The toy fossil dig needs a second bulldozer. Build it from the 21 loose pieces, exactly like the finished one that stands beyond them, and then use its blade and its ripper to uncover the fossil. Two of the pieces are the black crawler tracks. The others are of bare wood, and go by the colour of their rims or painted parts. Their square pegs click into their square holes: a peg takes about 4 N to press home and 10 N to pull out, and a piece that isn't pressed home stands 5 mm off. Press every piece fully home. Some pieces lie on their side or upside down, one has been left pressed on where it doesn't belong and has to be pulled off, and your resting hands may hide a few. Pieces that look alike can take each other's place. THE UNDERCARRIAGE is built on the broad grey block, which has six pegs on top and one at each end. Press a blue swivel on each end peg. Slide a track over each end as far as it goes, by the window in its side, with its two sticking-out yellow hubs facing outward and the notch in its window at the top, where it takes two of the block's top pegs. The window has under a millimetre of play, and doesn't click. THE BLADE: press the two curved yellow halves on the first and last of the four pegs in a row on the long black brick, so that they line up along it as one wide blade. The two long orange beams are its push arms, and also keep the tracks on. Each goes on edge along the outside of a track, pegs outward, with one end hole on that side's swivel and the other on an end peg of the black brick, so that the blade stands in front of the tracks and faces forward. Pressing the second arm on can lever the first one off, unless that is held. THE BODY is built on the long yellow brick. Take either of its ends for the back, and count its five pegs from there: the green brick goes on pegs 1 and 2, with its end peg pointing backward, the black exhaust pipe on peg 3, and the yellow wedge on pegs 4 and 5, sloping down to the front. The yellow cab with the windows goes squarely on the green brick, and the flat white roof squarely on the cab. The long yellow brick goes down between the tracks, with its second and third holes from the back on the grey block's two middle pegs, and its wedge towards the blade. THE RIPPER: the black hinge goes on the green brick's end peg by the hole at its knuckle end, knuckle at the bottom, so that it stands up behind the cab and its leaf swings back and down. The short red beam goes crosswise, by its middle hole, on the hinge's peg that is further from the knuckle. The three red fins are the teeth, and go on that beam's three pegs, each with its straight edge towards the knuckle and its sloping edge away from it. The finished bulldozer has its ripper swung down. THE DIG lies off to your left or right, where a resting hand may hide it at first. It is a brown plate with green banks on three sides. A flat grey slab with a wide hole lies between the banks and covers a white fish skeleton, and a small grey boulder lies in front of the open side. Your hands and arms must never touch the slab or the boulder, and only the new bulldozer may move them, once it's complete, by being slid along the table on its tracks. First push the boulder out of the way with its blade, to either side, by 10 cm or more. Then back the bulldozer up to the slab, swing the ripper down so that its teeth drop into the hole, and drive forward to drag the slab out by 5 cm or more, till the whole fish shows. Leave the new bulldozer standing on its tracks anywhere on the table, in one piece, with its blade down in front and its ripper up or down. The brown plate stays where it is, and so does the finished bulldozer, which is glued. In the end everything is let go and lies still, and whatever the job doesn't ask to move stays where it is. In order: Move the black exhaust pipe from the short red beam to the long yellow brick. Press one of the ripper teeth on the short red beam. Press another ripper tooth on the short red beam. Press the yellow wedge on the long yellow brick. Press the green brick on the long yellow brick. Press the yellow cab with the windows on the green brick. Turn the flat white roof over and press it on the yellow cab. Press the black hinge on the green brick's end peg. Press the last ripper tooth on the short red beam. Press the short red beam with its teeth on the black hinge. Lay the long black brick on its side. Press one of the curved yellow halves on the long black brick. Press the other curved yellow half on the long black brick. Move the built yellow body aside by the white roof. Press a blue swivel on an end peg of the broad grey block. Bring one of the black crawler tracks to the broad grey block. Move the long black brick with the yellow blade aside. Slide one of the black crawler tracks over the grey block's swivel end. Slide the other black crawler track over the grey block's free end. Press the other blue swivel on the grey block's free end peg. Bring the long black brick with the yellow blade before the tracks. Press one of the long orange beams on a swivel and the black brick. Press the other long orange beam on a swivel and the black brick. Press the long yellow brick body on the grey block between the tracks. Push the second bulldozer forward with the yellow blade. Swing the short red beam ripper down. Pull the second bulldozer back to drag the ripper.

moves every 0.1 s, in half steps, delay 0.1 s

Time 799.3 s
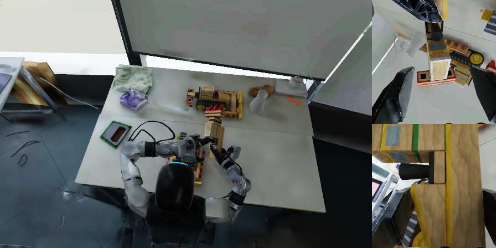C560 R535754370456521587568571518063e546755290 L520732368559558556420549534061e446706341

R485484505506488513490
R485484505506488513490
R487484504506490513490
R488486502506492513490
R494486502507496510490
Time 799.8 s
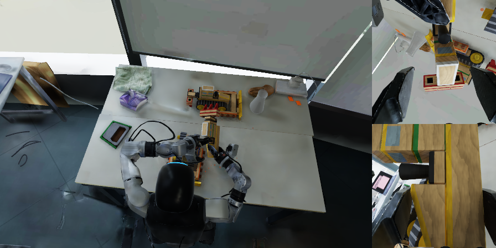C560 R531753370447518583563574524063e547754292 L520731368559558556420549534061e446706341

R499484503507498508490
R503482503506502506490
R503484503506502506490
R503484503506502506490
R503482501506500506490
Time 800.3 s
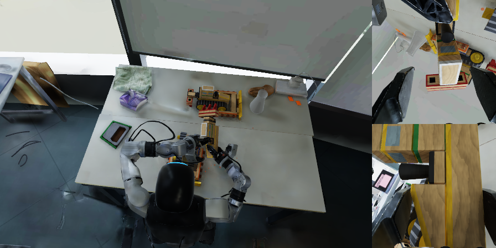C560 R531754370446518582562574525063e548754292 L521731368559558556420549534061e446706341

R503482501506502506490
R503482501506502506490
R503482501507502508490
R503482501507500508490
R503482501507500508490
R503482501506502506490
R505484503504502507490
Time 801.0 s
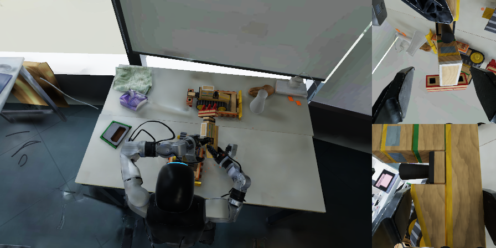C560 R530754370445517582562574526063e548754292 L521731368559558556420549534061e446706341

R505482503506502506490
R503482501507502508490
R503482501507502508490
R503482501506502506490 L495516512488498495500
R503482501506502506490 L491530524475496489500
R503482501506500506490 L504540532479494492500
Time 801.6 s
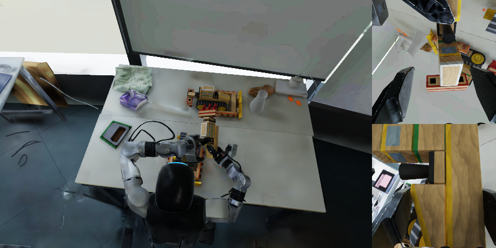C560 R531754370446517582562574525063e547754292 L521732369561558554421552533061e446707341

R503482501506500506490 L519536532488496495500
R503482501506500506490 L531536530
R503482501507502508490 L525536532
R503482501507502508490 L519530525
R503482501507502508490 L513526521
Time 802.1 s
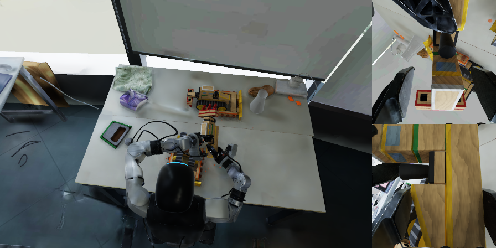C560 R531754370446517582562574525063e548754292 L526739375562560551423557527061e451711342

R503482501506502506490 L512522517
R503482501506502506490 L511520515
R503484501504500507490 L509516514
R503486501504500507490 L505510509
R502486499504500505490 L504510507501500502490
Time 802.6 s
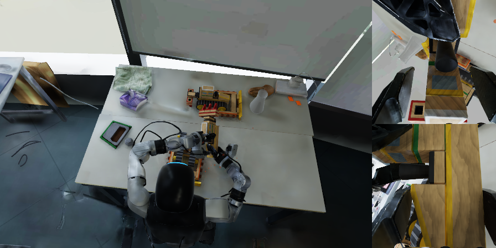C560 R531753371446516583562574526063e547754292 L529743378562560551422557526061e455712342

R502488499504500505490 L506510506501500502490
R502486499504500505490 L506512506501502502494
R500486500504500505490 L504512507
R500486500504500505490 L504508505
R501488502504500505490 L503506503
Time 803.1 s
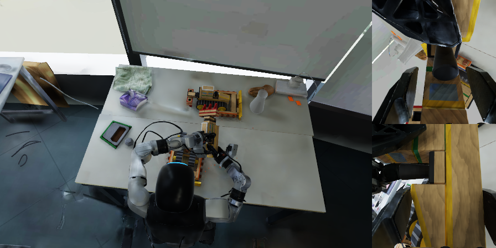C560 R531753371446516583561575526063e547754292 L530745379562560551423557527051e457713342

R500486500506500504490 L501504502
R500486500506500504490 L498502501501500502460
R501486502504500505490 L499502498501500502460
R503488501 L499502498501500502463
R503486501504500505490 L498500501501500502470
